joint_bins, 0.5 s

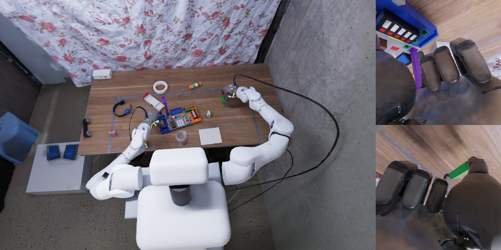R joints 4 -65 -80 -81 -17 6 19, 651 -323 94, 1 0 -100, -100 0 -1, 45, tips -48 -129 238, -49 -185 243, -20 -140 138, -1 -142 133, 16 -149 128. L joints 58 47 31 -125 50 34 -26, 502 140 71, 5 -14 -99, 96 29 1, 72, tips -94 122 213, -97 210 218, -43 152 124, -25 150 119, -8 162 112. Camera -192 -21 1305, 47 -1 -88, -6 -100 -1

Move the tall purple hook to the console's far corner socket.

128 128 128 128 128 128 128 0 128 128 128 128 128 128 128 128 128 128 128 128 128 128 128 133 108 103 157 82 97 169 102 133 139 128 134 116 129 128 128 128 128 128 128 128 128 128
